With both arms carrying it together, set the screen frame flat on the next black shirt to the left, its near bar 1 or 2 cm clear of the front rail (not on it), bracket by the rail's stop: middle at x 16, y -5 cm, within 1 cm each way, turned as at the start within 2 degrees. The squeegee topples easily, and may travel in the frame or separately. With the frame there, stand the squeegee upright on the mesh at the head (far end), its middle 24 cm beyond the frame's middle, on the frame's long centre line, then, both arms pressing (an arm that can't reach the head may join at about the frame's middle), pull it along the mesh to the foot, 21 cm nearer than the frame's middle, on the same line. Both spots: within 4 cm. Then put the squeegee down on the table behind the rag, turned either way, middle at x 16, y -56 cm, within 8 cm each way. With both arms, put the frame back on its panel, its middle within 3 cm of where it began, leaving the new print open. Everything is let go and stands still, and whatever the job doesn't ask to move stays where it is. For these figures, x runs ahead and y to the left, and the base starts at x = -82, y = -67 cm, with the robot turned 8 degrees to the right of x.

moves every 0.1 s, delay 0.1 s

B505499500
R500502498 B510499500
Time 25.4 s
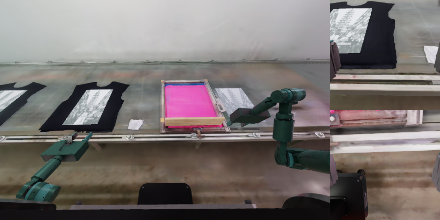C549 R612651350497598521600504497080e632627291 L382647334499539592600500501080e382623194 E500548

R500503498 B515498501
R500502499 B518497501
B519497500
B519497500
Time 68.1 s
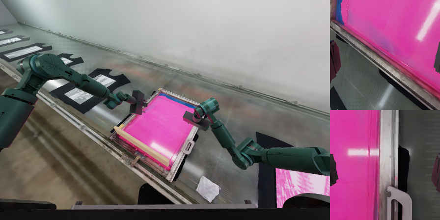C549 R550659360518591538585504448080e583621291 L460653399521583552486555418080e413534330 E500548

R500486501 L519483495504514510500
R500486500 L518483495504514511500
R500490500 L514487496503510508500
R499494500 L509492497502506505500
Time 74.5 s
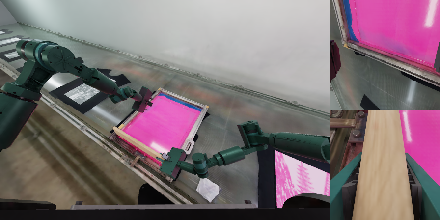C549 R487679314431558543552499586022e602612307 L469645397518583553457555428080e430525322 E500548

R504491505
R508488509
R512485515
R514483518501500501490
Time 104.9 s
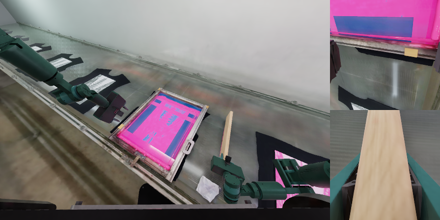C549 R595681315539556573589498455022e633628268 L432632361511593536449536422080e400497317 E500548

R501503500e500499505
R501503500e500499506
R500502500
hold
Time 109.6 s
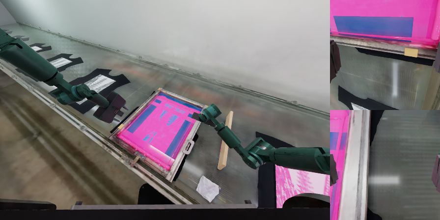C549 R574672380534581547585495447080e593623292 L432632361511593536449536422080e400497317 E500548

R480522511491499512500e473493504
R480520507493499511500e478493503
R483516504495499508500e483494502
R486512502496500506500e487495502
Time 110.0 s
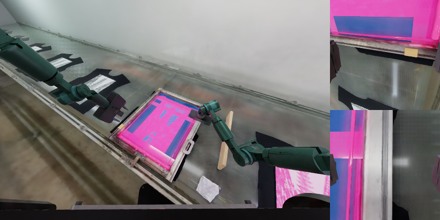C549 R567680383522590539586502449080e584621293 L432632361511593536449536422080e400497317 E500548

R491507500498500504500e492497501
R496501500e497500500
hold
hold
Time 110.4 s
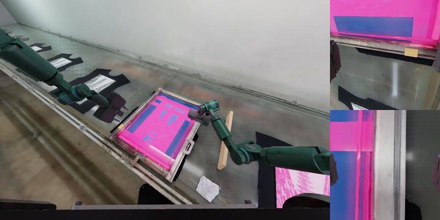C549 R564682384517592536586504449080e581619294 L432632361511593536449536422080e400497317 E500548

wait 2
L504503501500500499500e499503502
L515508503500499496500e497511508
L529515506499498492500e495522515
L542521510497497488500e492533520
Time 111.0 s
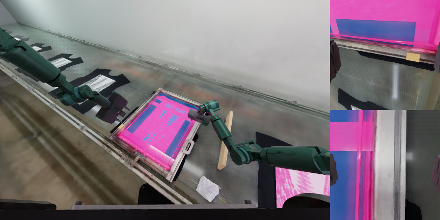C549 R564682384517592536586504449080e581619294 L438635362516592536452539421080e398503321 E500548

L552524512496495485500e489544523
L556525513495492482500e486553524
L556525516494487479500e483561522
L551523521493483478500e480567518
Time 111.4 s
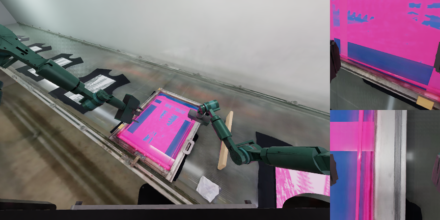C548 R564682384517592536586504449080e581619294 L463644369537587534474544414080e393524329 E500548

L537523530492478477500e476572512
L518524536490474478500e473572505
L498529540489472480500e471573497
L475534545489468482500e469570490
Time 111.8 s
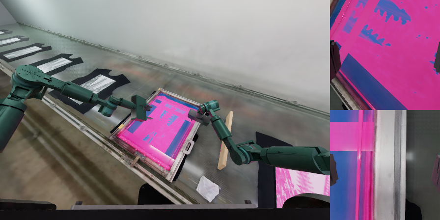C548 R564682384517592536586504449080e581619294 L473652383550578539515536408080e383550332 E500548

L455538542489467484500e469564484
L436544538489466487500e468558479
L426546530490469491500e472549477
L423545521491472493500e474540477
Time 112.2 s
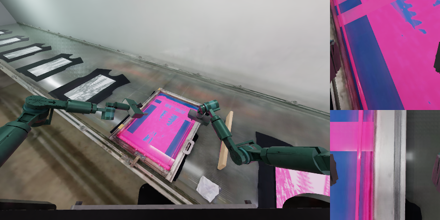C548 R564682384517592536586504449080e581619294 L449670403543574552568512427080e370577325 E500548

L430539511492477495500e479531479
L443530505494483497500e484522483
L466518501497490498500e491512490
L488508499499496500500e497504496
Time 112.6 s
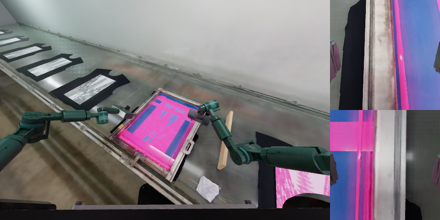C548 R564682384517592536586504449080e581619294 L425683407532576556585503447080e363587318 E500548

L498501500
hold
hold
hold
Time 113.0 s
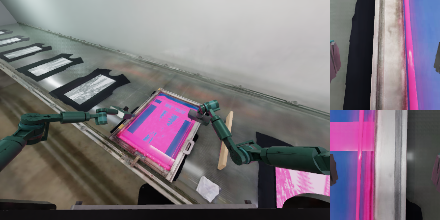C548 R564682384517592536586504449080e581619294 L424683407531577556585503448080e362589317 E500548

R502506501 L501506500
R503511502 L502511501
R503511502 L502511500
R503507502 L501508500
R503507501 L501508500
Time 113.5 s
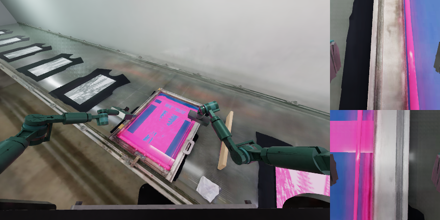C548 R564685385517591537586505449080e581619294 L424686407531576556586503448080e364590317 E500548

R502508501 L502508501
R502508501 L501508500
R502507502499499500500 L501507500
R502507501 L501507500
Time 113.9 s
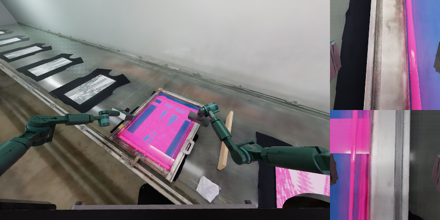C548 R565690385517592536586504449080e582619294 L425690408531576556586503448080e367592317 E500548

R501504501 L501505500
R501503501500500500493 L501504501500500499493
R501505501500500500493 L501504501500500499493
R501505501 L501504500
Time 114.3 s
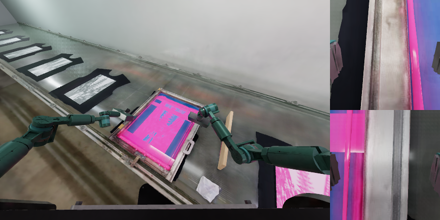C548 R566692385516592536587504450074e582619295 L425692408532576556586502449074e369593317 E500548

R501504501 L500504500
R501503501 L500504501
R500503501 L501504501
R500503501 L501503500
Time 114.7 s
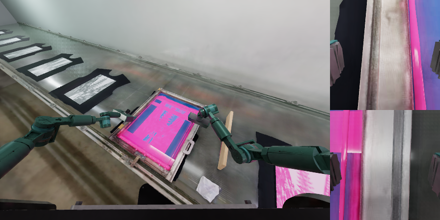C548 R566693385516592536587504450073e582619295 L425693408532576556586502449074e370594317 E500548

R501503501 L501503500
R501503500 L500503501
R501502500500501500493 L501502500500500500493
R500502501500501500493 L501502500500500500493
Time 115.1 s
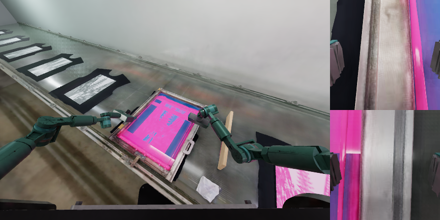C548 R566694385516592535586504450072e582619295 L425695408532576556586502449072e372594317 E500548

R500502501 L500503500
R501502501 L500502501
R501502500 L501502501
R500502500 L501502500
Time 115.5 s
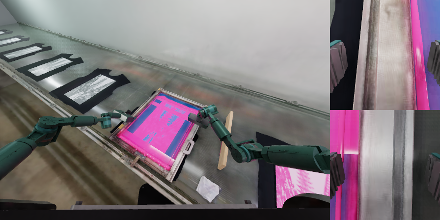C548 R566695386517592535586504449067e582619296 L425696408532576556586502449068e373594318 E500548

R500503501 L501502500
R500502501 L500502500
R501501500 L500502500
R501501500500500500460 L500501500500500500460
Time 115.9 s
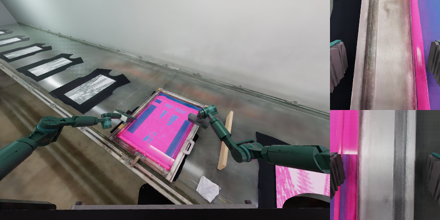C548 R566696386517592535586504449067e582619296 L425697408532576556586502449068e374595318 E500548

R500500500500500500460 L500500500500500500460
R500500500500500500460 L500500500500500501460
R501500500500500500460 L500500500500500501460
R500500501500500500460 L500500500500500500460
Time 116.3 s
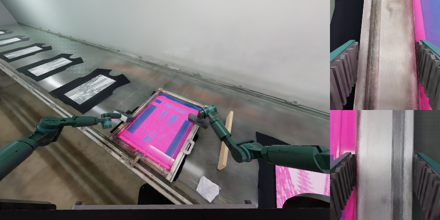C548 R566696386517592535586504449045e582619296 L425697408532576556586502449045e374595318 E500548

R499500500500499500460 L500500500500500500460
R500499500500499500460 L500500500500500500460
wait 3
R500497501 L501497502
R501495503 L502494503
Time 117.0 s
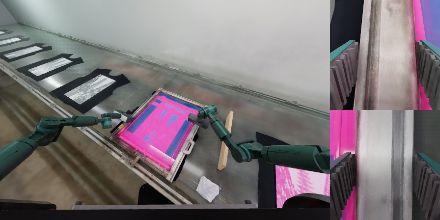C548 R567696386517592535586504449045e583619296 L425697408532577556586502449045e374594318 E500548

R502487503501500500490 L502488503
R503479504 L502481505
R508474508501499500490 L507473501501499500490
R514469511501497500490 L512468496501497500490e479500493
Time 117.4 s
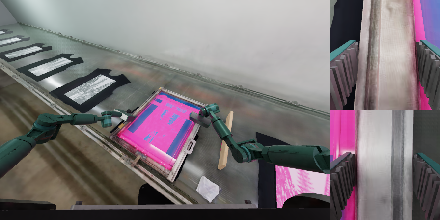C548 R568688388516592536587504451037e584619296 L428688410531576557586502449040e371592318 E500548

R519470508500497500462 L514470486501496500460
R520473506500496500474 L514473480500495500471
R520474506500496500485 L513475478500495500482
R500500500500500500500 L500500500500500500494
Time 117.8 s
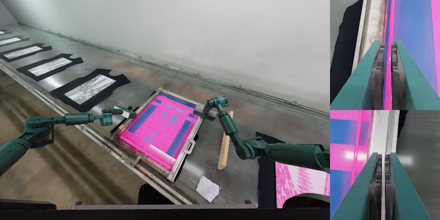C548 R576676391514592537591504458000e589618299 L435676402528576559589502455000e364592316 E500548

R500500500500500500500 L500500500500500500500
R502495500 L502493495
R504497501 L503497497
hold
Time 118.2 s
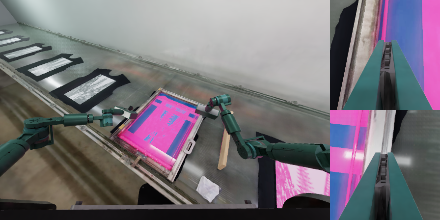C548 R576675392514591538591504458000e590618299 L435676401528576558589501455000e363593315 E500548

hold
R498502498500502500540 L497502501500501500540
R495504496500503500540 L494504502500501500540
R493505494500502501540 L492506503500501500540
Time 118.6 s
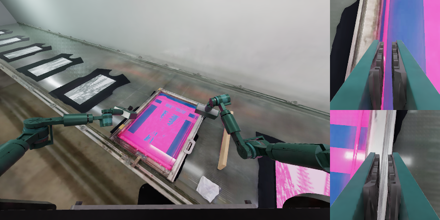C548 R575675391514592538590504457013e590618299 L435677402528576558589502455013e363592315 E500548

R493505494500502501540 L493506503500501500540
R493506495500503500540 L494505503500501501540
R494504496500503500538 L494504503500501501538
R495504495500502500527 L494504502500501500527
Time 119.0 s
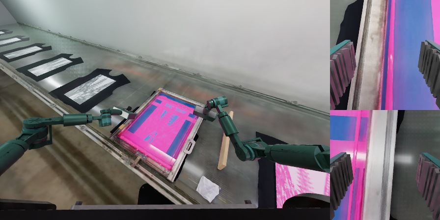C548 R572678389515592537589504454059e588619297 L432679403529576558588502453058e363592315 E500548

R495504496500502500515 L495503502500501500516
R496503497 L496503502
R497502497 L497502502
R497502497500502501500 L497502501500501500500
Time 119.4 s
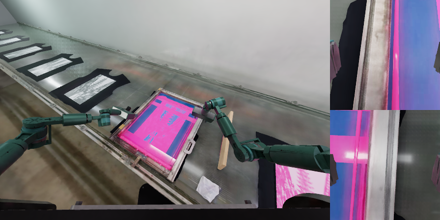C548 R570679388515592537588504453080e586619296 L430680404529576558588502452080e362592315 E500548

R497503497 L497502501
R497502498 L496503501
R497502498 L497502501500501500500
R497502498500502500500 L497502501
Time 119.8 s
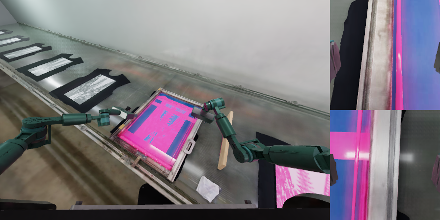C548 R569680387515592537588505452080e585619296 L428681404530576557587502451080e362592315 E500548

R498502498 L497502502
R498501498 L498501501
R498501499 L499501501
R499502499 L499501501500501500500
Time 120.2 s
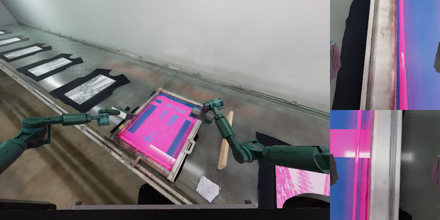C548 R568680386516592536587505451080e584619295 L427682405530576557587502451080e362591315 E500548

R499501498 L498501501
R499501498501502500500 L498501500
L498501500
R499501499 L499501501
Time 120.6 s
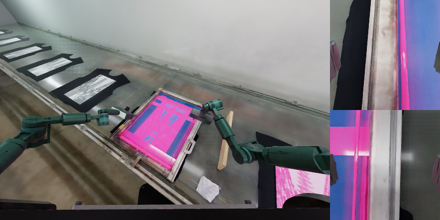C548 R568682385516592536587504450080e584620295 L427682405531576557587502450080e362591316 E500548

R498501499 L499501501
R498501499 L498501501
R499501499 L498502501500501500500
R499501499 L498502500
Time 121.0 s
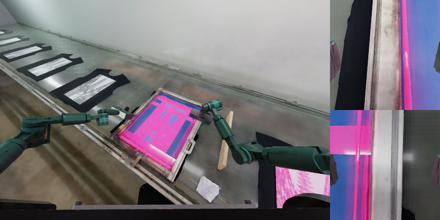C548 R567681385516592537587505450080e583620294 L426683405531576557586502450080e362591316 E500548

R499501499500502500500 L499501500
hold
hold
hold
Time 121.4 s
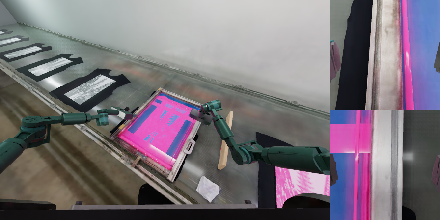C548 R567682385517592536586505449080e583620294 L426683406531576557586502449080e362591316 E500548

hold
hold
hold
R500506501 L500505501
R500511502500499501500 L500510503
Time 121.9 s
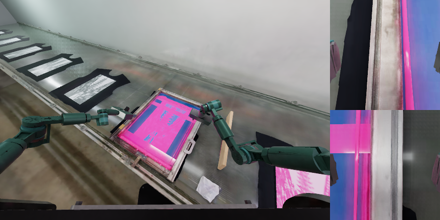C548 R567683385517592537586505449080e583620294 L425683407531576557586503450080e363591316 E500548

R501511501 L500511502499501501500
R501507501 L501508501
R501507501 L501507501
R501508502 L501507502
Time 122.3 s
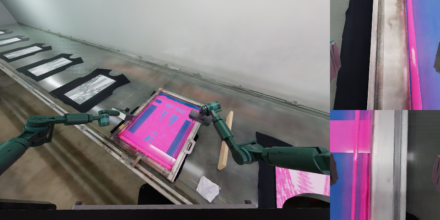C548 R566687385516592537586505450080e583620294 L425687407531577556586503449080e366592317 E500548

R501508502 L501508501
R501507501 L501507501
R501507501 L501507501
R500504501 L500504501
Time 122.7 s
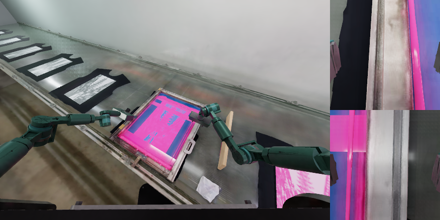C548 R567691385516592536586505450080e584620294 L426690408531577556586503449080e368593317 E500548

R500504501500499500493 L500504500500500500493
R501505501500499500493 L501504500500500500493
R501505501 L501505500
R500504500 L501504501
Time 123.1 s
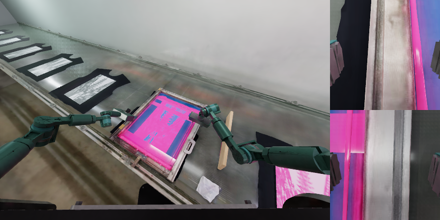C548 R567692386515592536587505451074e584620294 L426692408531577556586503449074e370593317 E500548

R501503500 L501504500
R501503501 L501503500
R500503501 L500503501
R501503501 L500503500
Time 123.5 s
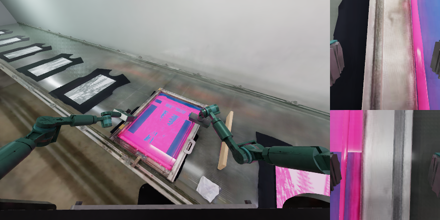C548 R567694386515592536587505451073e584620295 L426694408531577556586503449074e372594317 E500548

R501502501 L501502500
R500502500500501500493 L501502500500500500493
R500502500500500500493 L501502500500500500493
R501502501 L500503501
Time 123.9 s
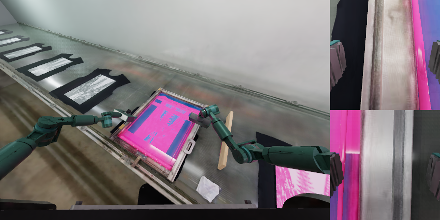C548 R567694386516592536587505450068e584620295 L426694408531577556586503449068e373594318 E500548

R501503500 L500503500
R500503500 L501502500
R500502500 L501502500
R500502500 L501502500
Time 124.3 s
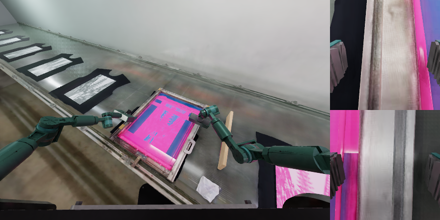C548 R567696386515592536587505451067e584619295 L426696408531577556586503449068e374595318 E500548

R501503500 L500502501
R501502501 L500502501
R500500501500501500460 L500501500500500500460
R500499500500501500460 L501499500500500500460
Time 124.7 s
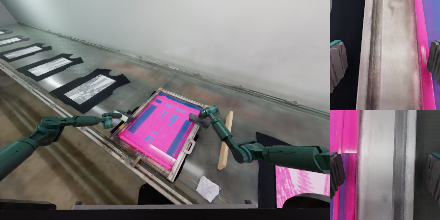C548 R567696387515592536587505450058e584619295 L426697408531577556586503449058e375595318 E500548

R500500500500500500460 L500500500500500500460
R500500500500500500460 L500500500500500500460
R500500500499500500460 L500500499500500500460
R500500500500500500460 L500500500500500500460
